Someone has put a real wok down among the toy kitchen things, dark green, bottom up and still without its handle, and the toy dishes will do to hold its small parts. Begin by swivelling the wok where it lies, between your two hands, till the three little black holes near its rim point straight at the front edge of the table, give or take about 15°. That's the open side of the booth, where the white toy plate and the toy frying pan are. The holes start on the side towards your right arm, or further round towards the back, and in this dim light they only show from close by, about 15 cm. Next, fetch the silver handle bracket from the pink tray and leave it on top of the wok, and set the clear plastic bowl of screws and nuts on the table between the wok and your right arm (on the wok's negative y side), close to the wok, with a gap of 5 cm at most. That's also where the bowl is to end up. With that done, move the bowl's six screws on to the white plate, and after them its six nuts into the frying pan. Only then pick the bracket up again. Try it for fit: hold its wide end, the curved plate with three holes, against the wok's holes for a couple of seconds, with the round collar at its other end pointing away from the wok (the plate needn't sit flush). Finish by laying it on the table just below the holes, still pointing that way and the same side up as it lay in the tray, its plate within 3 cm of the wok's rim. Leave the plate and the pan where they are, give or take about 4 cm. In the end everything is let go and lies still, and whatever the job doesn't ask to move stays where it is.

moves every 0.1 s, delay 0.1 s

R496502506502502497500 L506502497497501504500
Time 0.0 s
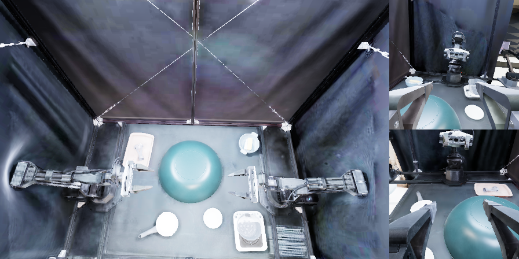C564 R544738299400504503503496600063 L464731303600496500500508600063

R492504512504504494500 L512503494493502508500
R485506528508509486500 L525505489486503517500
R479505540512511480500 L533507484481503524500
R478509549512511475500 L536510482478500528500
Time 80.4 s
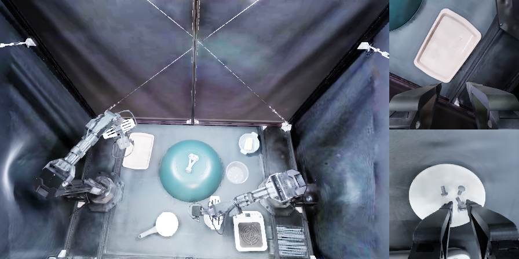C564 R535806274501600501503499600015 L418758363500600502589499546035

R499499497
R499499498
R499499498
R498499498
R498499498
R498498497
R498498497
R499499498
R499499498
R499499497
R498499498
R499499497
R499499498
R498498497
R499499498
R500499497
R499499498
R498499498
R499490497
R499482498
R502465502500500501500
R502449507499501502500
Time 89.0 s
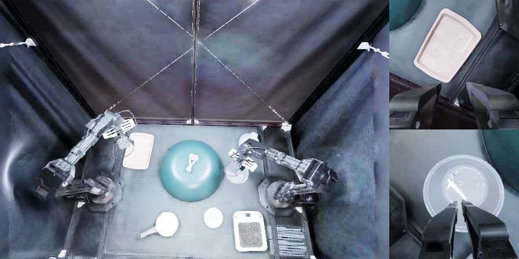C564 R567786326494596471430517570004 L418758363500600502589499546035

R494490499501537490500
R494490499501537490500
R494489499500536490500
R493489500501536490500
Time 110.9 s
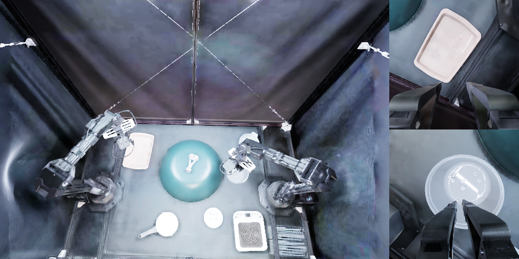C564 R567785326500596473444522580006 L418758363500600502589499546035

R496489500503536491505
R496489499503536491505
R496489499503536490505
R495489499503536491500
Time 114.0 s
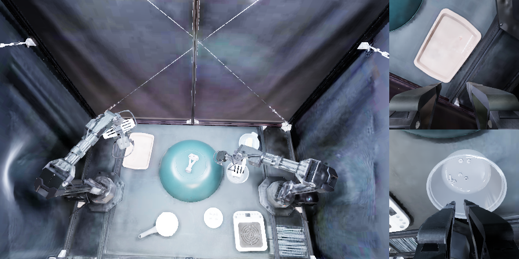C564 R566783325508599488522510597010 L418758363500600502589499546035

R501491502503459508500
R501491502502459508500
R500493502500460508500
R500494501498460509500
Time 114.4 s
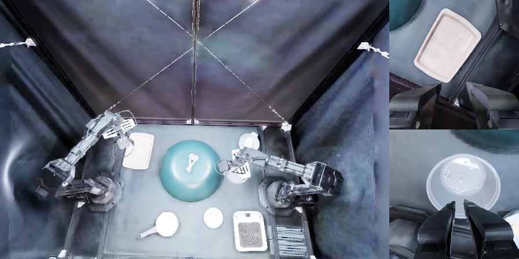C564 R566781325503600493468507595010 L418758363500600502589499546035

R501495501496461509495
R502495502494462509495
R502497502492463508495
R501497501491463507500
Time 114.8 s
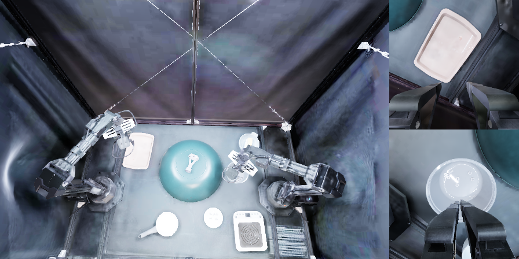C564 R566780325497599487424506564000 L418758363500600502589499546035

R501498501490463506500
R500498502490462506500
R500502502491466506506
R500506500491471505500
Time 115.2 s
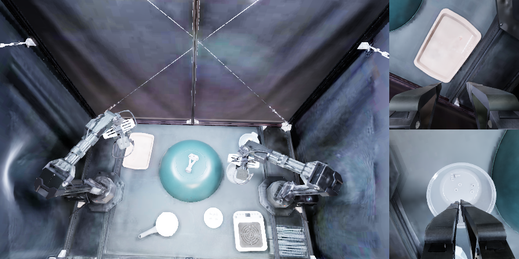C564 R567780324499597474402504519000 L418758363500600502589499546035

R499518496494484503500
R499529493497494501500
R500537490
R501539487
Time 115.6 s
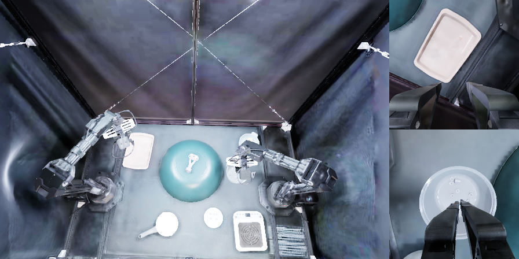C564 R566787323500595469400500500000 L418758363500600502589499546035

R501539485
R501540485
R502531489
R502521494
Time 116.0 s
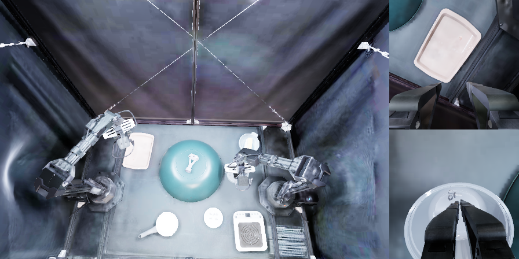C564 R566800318500595469400500500000 L418758363500600502589499546035

R502512498
R502508500
R502505502
R502503504
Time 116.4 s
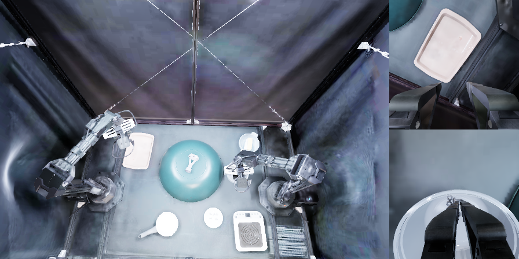C564 R566804318500595469400499499000 L418758363500600502589499546035

R503503505
R504503507
R502501510
R502501512
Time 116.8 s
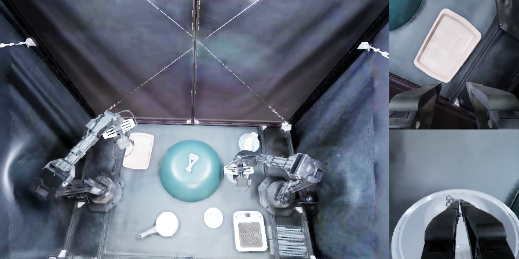C564 R566805318500595468400500499000 L418758363500600502589499546035

R502501509
R501500506
R500499503
R500499504
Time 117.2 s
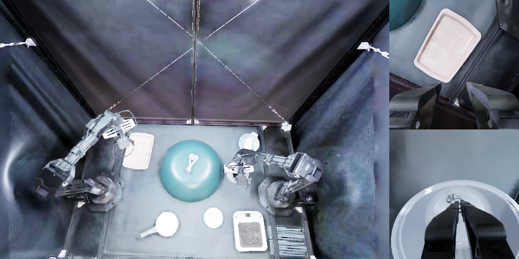C564 R567805320501595468400500499000 L418758363500600502589499546035

R500499503
R500499503
R500499504
R500499504
R500499504
R500499504
R500499504
R500500502
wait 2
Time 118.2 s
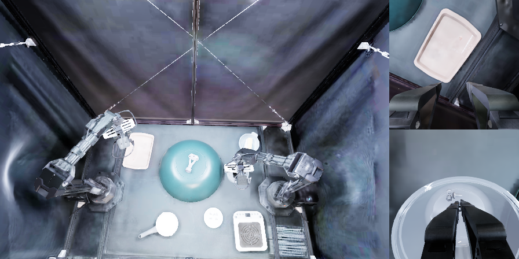C564 R567805321501595468400500499000 L418758363500600502589499546035

hold
R500492504
R500485505
R500467512
R499453516
R500453515502508499514
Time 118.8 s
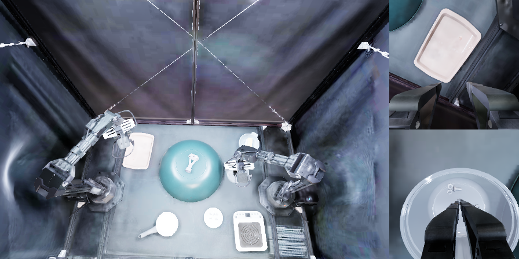C564 R567799323502594467400501498000 L418758363500600502589499546035

R500459512502515497505
R499473506503524494500
R499482502503531492500
R498488500504535491506
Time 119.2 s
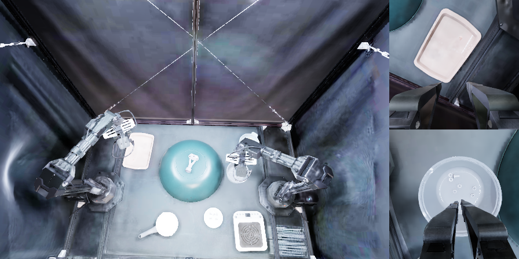C564 R567787327501595468402508521001 L418758363500600502589499546035

R497490498504536491507
R496491498504536492506
R496491497504535492500
R496491497504535492500
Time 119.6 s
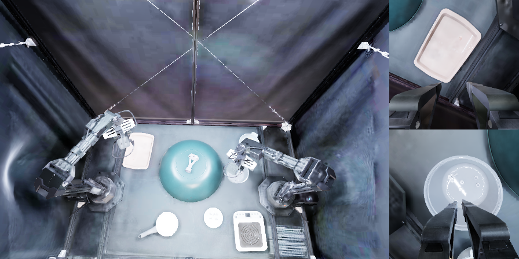C564 R567785327500596472425519564005 L418758363500600502589499546035

R496491497504535491500
R496491497504535491505
R497491497504535491505
R496490497505535492505
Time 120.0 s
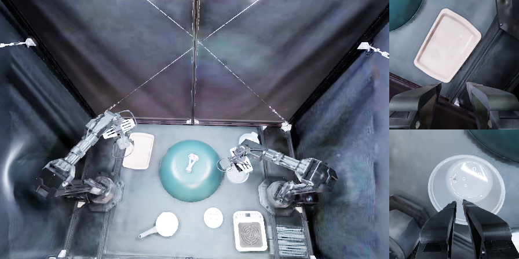C564 R567783326502597476466524591008 L418758363500600502589499546035

R496490497504535492500
R495490497504534492500
R496491498504534491500
R496491497504535491500
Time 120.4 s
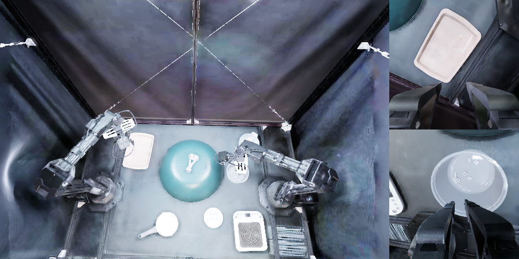C564 R567781325505597478514521597012 L418758363500600502589499546035

R496491497504535491500
R497499498504528493505
R496508498504522495505
R496517499502511498500
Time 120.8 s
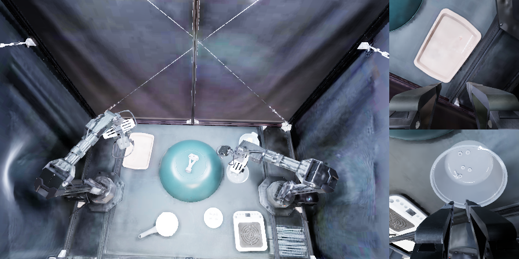C564 R567780324508598480554513583015 L418758363500600502589499546035

R498524498501504499500
R500518498
R500509498
R500503497
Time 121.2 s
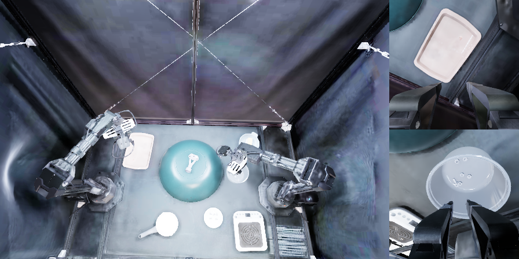C564 R566786325508598481560511579016 L418758363500600502589499546035

R500502497
R500502498
R501502498
hold
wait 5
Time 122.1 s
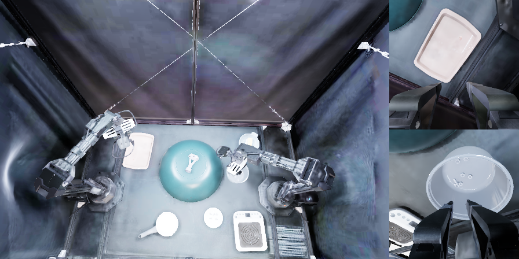C564 R566786324508598481560511579016 L418758363500600502589499546035

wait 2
R499496500499494501500
R499492500498488501500
R498484499495476502500
R496477500494467503500
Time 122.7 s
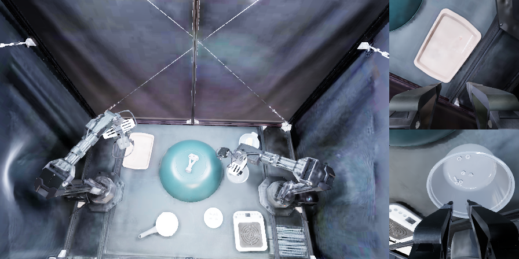C564 R567785323510597479552513585016 L418758363500600502589499546035

R496485499494468503500
R496494499495472502500
R496508501497484502500
R497518501499493501500
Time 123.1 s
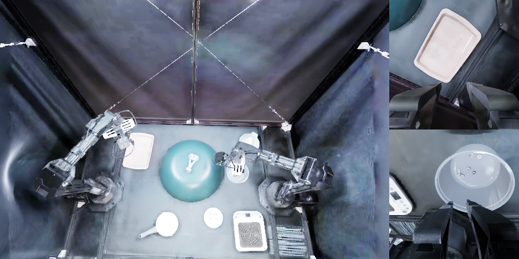C564 R566782323515596477518520596016 L418758363500600502589499546035

R498515501
R500508499
R500503500
hold
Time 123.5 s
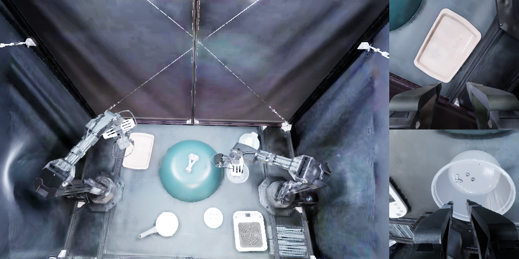C564 R566786323515596477515520597016 L418758363500600502589499546035

hold
hold
hold
R502506498
R502512496499500501500
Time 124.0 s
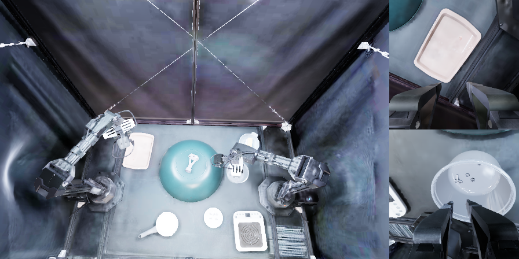C564 R566786323515596477514521597016 L418758363500600502589499546035

R504525494499500502500
R506534492499500503500
R507538491
R506538490
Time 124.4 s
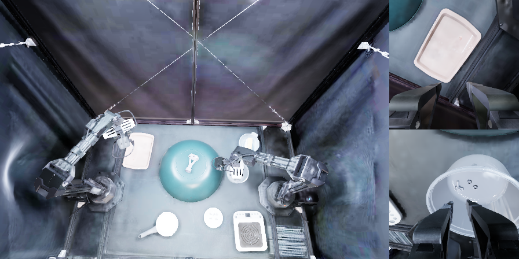C564 R567795321513596477513522597016 L418758363500600502589499546035

R503527492
R502517495
R501510497
R502508498
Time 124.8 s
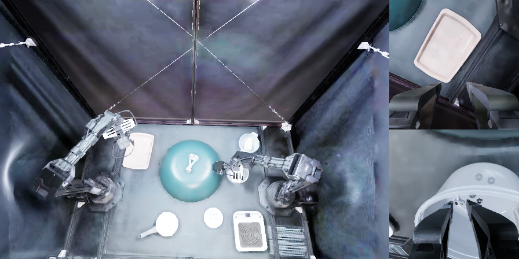C564 R568804319512596477513522597016 L418758363500600502589499546035

R501505498500500500495
R501502498500500500495
R500501498500500500494
R502501498499500500495
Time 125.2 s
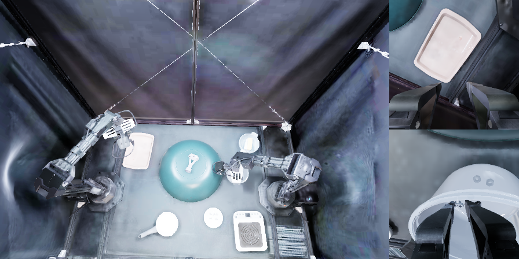C564 R568805319512597477513521597012 L418758363500600502589499546035

R501501498499500500495
R501500499500500500495
R501501499500500500495
R502501499500501499495
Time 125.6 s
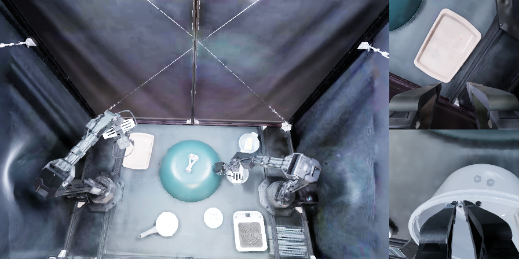C564 R568805319512597477513522597008 L418758363500600502589499546035

R501501499500501500506
R502501499
hold
R502501499
R502501499
R500493501
R500486503
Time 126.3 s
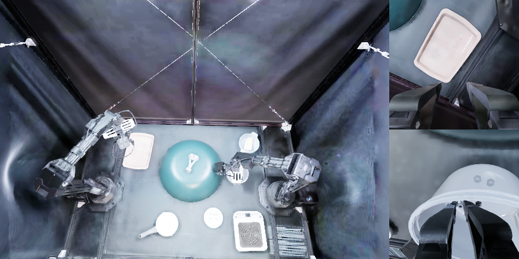C564 R568805319512596477513522597008 L418758363500600502589499546035

R498462509
R493440518
R488435514502501502500
R485441507503502502500
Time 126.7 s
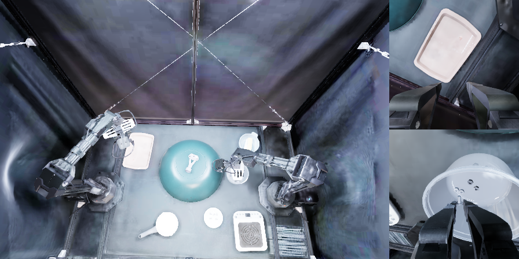C564 R568793321514596476511523597008 L418758363500600502589499546035

R473467480505500504500
R462489456507498505500
R454504439508495507500
R452509435509495508500
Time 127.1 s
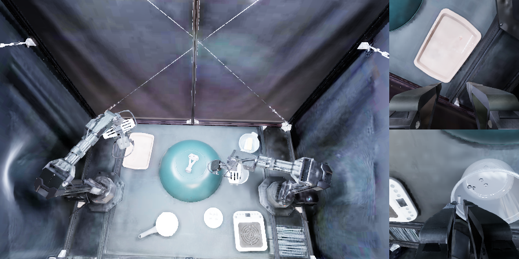C564 R559785312512597481511517598008 L418758363500600502589499546035

R452512435508496507500
R452513435508496506500
R451513436508496507500
R451512436508496507500
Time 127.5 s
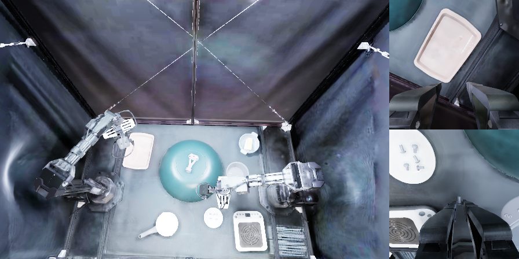C564 R544790289507599493505507600008 L418758363500600502589499546035

R460519451506497506500
R471526467504498505500
R483528486502500504500
R489525495501501503500
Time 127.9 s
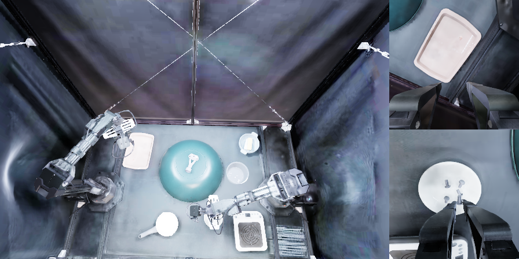C564 R533800273504600500501500600008 L418758363500600502589499546035

R493517500
R497512501
R498505501500501501514
R498505501500501501505
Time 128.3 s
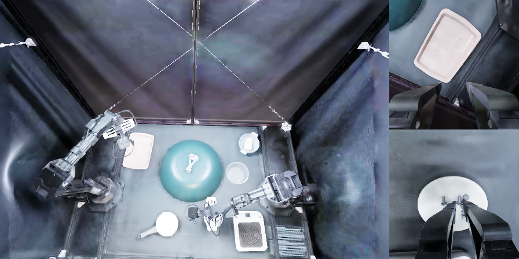C564 R531805272502600501501499600009 L418758363500600502589499546035

R498505501
R498504503
R497505503
R498505503
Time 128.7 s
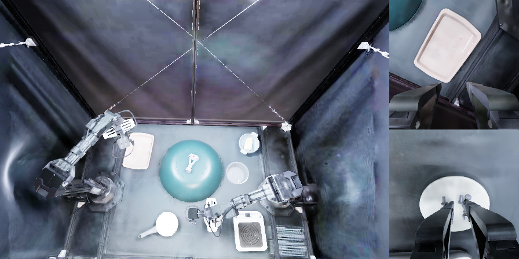C564 R531805272502600501500499600013 L418758363500600502589499546035

R498504503
R498504503
R498504503
R498505503
R498496503
R498488503
R500472506
R502456509
R510452526499502504500
R520458543499502505500
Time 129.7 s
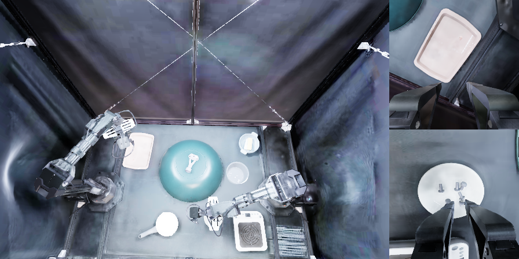C564 R534798273505600502499498600013 L418758363500600502589499546035

R532467557499503503500
R538473562499503502500
R541475562500503502500
R542478562500503502500
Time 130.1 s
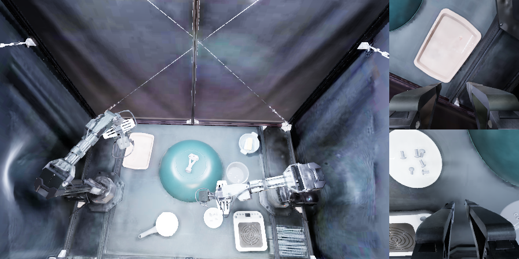C564 R545788291503600500499500600013 L418758363500600502589499546035

R542478561500503502500
R543479561500503502500
R542480559500503501500
R542482558500503501500
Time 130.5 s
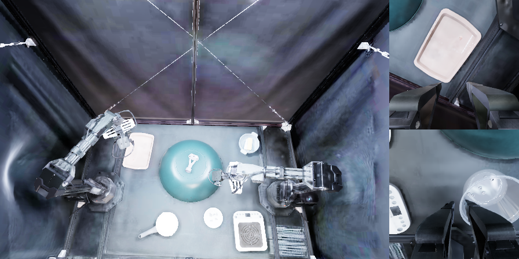C564 R560781313502600500499501600013 L418758363500600502589499546035

R530499541500503501500
R519515524500503501500
R507523509
R502525505
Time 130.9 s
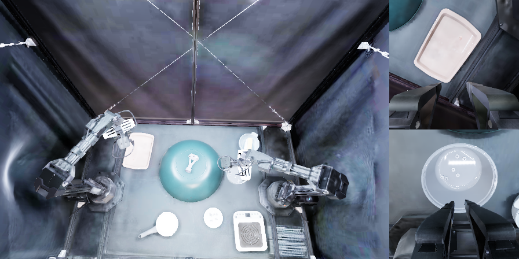C564 R570782325501600499500501600013 L418758363500600502589499546035

R501516503
R501508502
R501503502
R501501503
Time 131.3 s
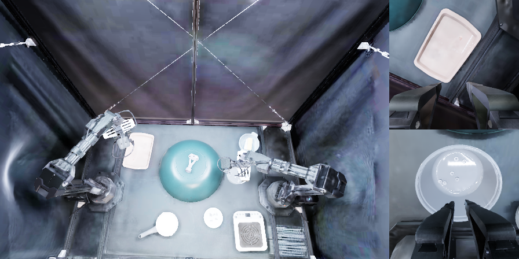C564 R570787326501600499500501600013 L418758363500600502589499546035

R501501502
R501501502
R501501502
R501500502
R501500502
R501500502
R501500502
R501501502
R501501502
R501500502
R501500503
R501500502
R501500502
R501500502
R501500502
R501500502
hold
R500500502
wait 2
R501506501
R500512501
R501525500500502500500
R500535498
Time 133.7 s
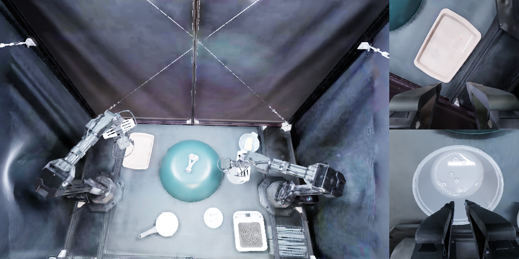C564 R570790326501600499501501600013 L418758363500600502589499546035

R500539498
R500538499
R501528499
R500517498
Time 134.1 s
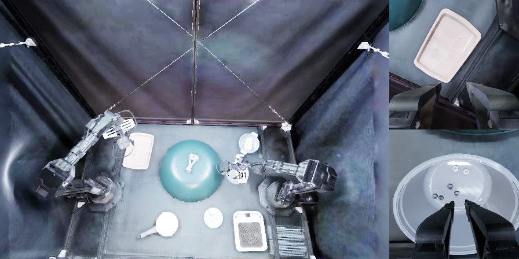C564 R570802326501600499502501600013 L418758363500600502589499546035

R500510498
R500508499
R500506498500501499495
R501504498499501499495
